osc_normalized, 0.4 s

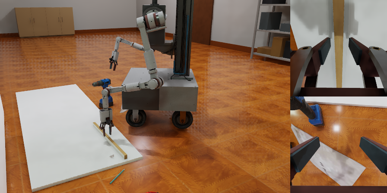R 503 -466 319, 21 16 -97, 59 -81 -1, 78. L 366 440 73, 0 0 -100, 81 58 0, 39. Base. Camera -38 2055 960, 7 -94 -34, -100 -8 0

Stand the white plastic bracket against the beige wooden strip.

[0.000, 0.000, 0.000, 0.000, 0.000, 0.000, -0.99, 0.000, 0.000, 0.070, 0.000, 0.000, 0.000, -0.02, 0.000, 0.000, 0.000]
